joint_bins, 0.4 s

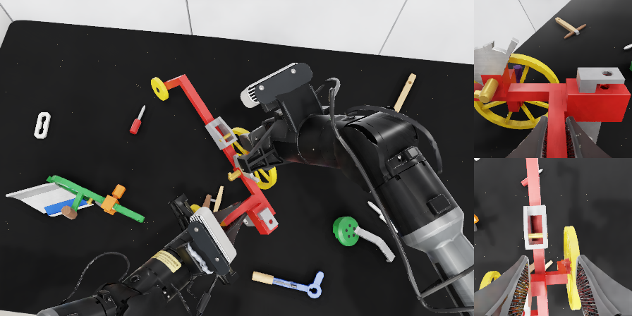R joints 33 98 -96 15 57 -9, 359 -15 238, 36 52 -78, 66 -73 -19, 34. L joints -60 82 -36 -50 -27 65, 267 9 144, 72 -57 -41, -70 -61 -38, 12. Camera 103 -8 800, 36 3 -93, 9 -100 0

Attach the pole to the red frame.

105 105 152 124 123 129 89 131 163 98 134 112 89 0
